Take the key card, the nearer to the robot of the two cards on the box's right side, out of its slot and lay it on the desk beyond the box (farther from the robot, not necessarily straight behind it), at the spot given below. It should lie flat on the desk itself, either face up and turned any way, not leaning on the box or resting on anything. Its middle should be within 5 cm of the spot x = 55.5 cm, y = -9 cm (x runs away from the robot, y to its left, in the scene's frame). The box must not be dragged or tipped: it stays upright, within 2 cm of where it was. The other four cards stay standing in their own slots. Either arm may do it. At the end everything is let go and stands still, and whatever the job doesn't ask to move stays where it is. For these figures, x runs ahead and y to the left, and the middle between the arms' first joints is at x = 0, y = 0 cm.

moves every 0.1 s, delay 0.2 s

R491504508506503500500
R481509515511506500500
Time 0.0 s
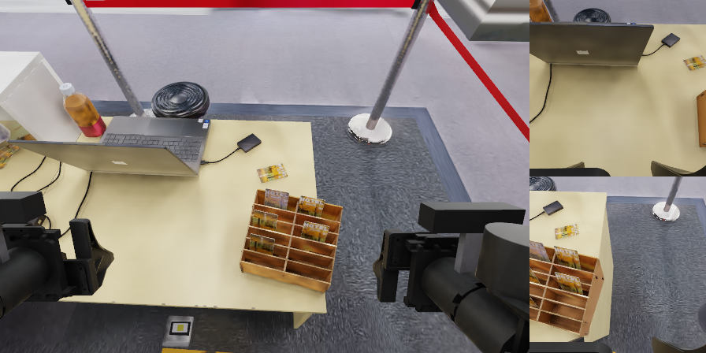C556 R554607281500570571600498502075 L429603280502567574600498500074

R471516522517509499500
R470522526519513499500
R473520531522517498500
R477515535525520498500
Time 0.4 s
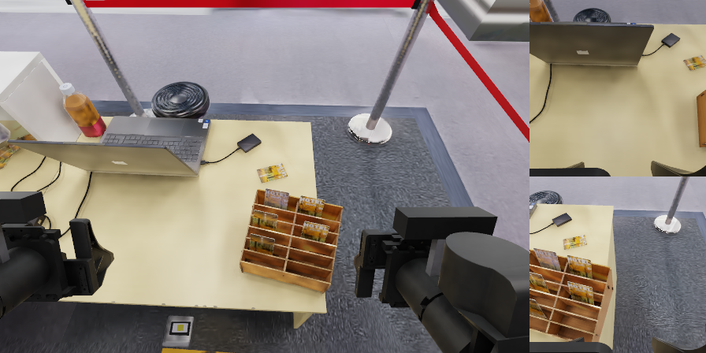C556 R545610284500563578600498502075 L429603280502567574600498500074

R479514539527520497500
R481519539526519497500
R489519533522516497500
R494514526519513498500
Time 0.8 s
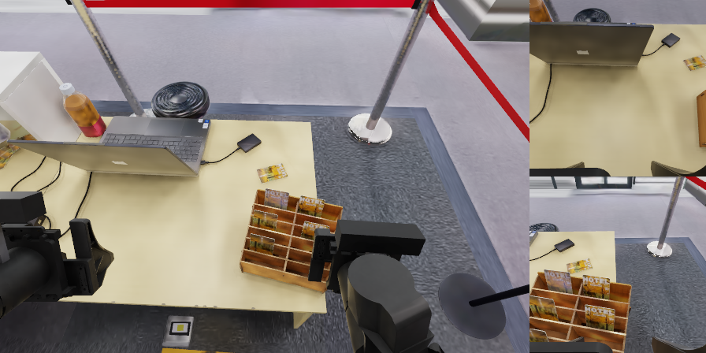C556 R532617294511541590599495490075 L429603280502567574600498500074

R502504517514510500500
R505500509509507500500
R506503502504505499500
R506510499500503497500
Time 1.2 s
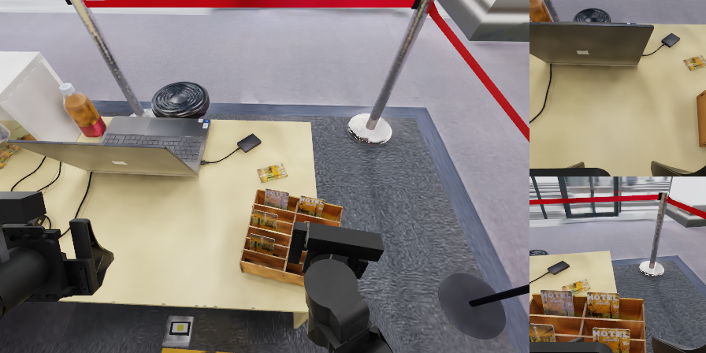C556 R529618301518526595598499482075 L429603280502567574600498500074

R506515497498503496500
R505517496497502496500
R505518496496502496500
R503514497496501497500
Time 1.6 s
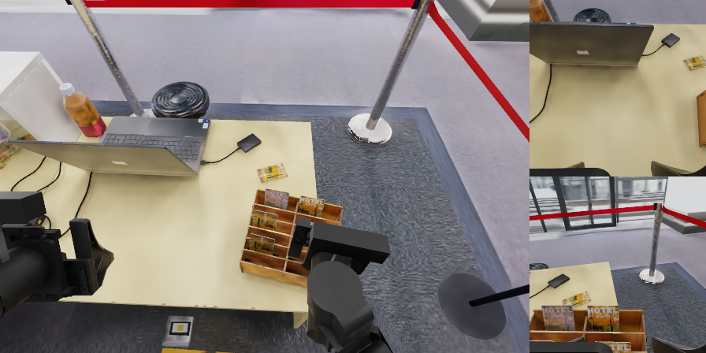C556 R530616302519523595598501480075 L429603280502567574600498500074

R501507498
R500502499
hold
hold
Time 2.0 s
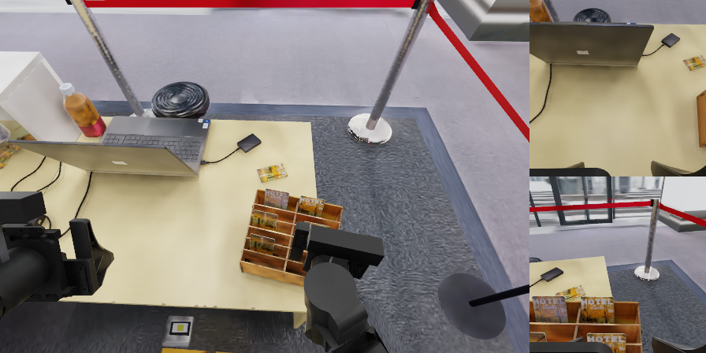C556 R531620301521525594598497478075 L429603280502567574600498500074

hold
hold
hold
hold
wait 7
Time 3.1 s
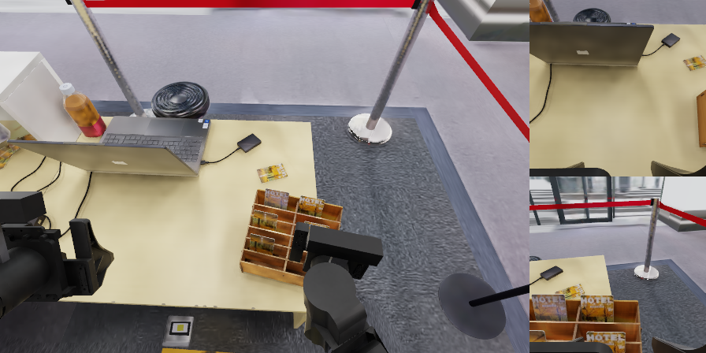C556 R531620301522526594598497479075 L429603280502567574600498500074

hold
R497493508508500501500
R494488515516501502500
R494490518519501502500
R495492517520502501500
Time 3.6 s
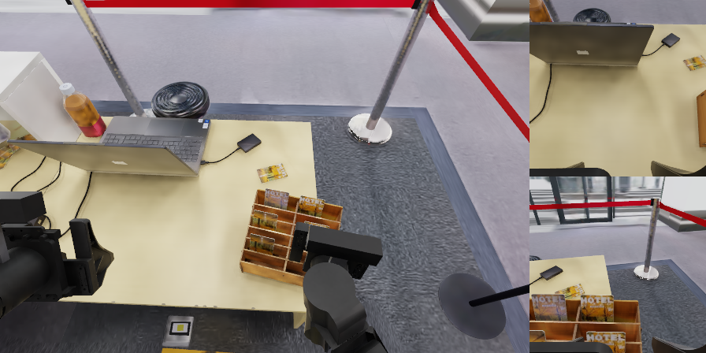C556 R531620302521524595598497479075 L429603280502567574600498500074

R497492515518502500500
R498492514517503499500
R499493511515502499500
R500496509513502499500
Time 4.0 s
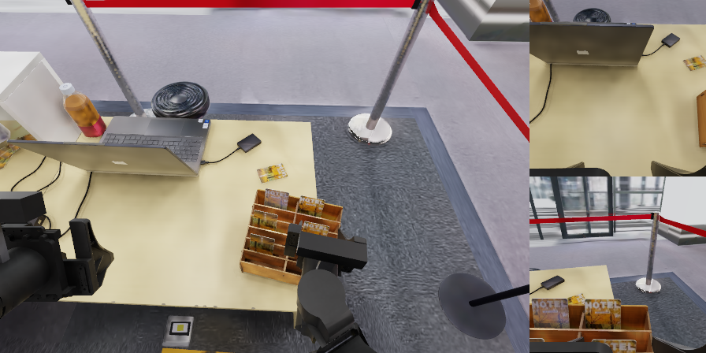C556 R529624307522513597598497478075 L429603280502567574600498500074

R501497507510502500500
R501497505508502501500
R501496504507502501500
R502496503506502501500
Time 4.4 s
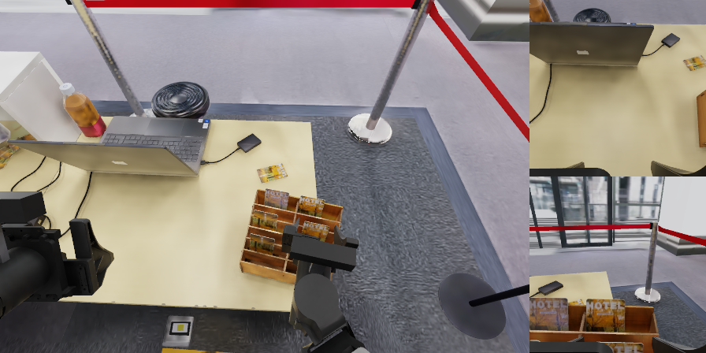C556 R528627309523507597597496478075 L429603280502567574600498500074

R502499501504501501500
R502500500503501500500
R502502500
R502503500
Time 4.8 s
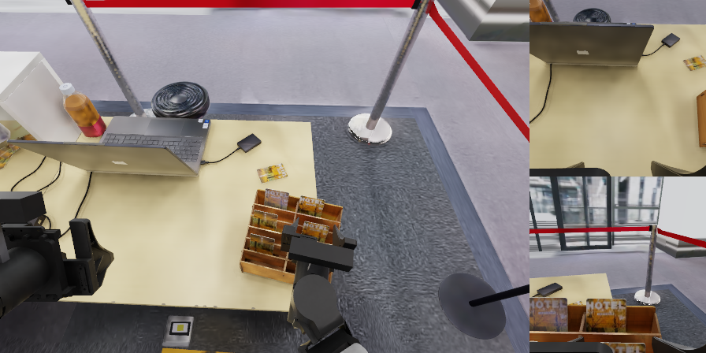C556 R528628309523505597597496477075 L429603280502567574600498500074

R502502500
R502498500503501501500
R502495500503501501500
R502495500503501501500
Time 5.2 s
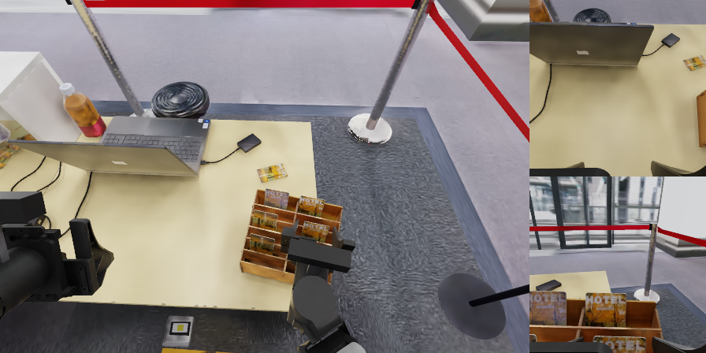C556 R528630309523506597597495477075 L429603280502567574600498500074

R502495500503501501500
R502496500503501501500
R502497500
hold
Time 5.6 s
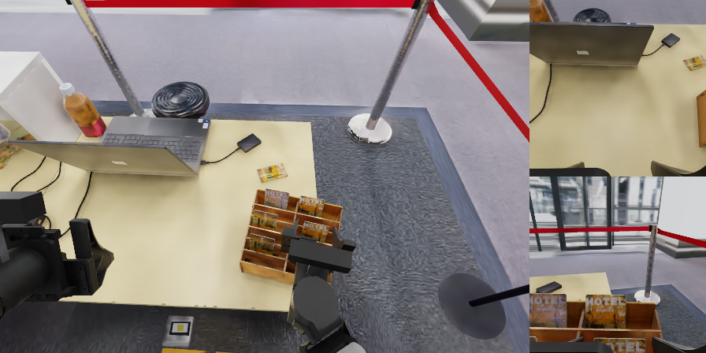C556 R528629309523504597597496477075 L429603280502567574600498500074

hold
hold
R500502500
hold
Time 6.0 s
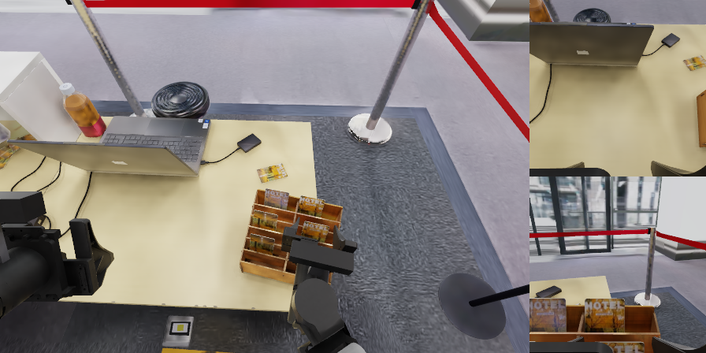C556 R528628309524502597597497476075 L429603280502567574600498500074

hold
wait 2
R500500500500500500495
R500500500500500500495
R500500500500500500490
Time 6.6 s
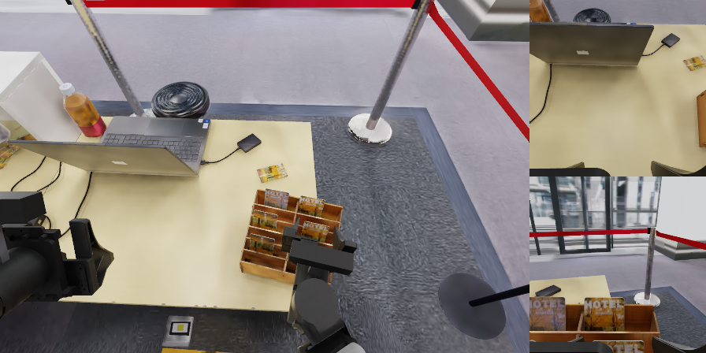C556 R529629309524503597597497476071 L429603280502567574600498500074

R500500500500500500490
R500500500500500500490
R500500500500500500490
R500500500500500500495
